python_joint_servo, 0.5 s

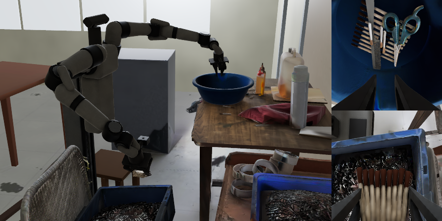R joints -28 84 -47 -97 12 -16 -58, 350 -347 -39, -1 45 -89, 100 3 0, 55. L joints -70 64 -61 -65 -7 17 -76, 473 528 153, 3 20 -98, -91 -39 -11, 23. Camera 891 -1605 719, -31 89 -34, 94 33 0
right.servo_j([-0.496, 1.473, -0.826, -1.698, 0.209, -0.276, -1.017])
right.gripper.move(0.055)
left.servo_j([-1.228, 1.109, -1.065, -1.127, -0.126, 0.289, -1.333])
left.gripper.move(0.023)

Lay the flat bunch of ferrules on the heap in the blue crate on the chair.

right.servo_j([-0.237, 1.182, -0.647, -1.228, 0.026, -0.581, -0.982])
right.gripper.move(0.014)
left.gripper.move(0.024)
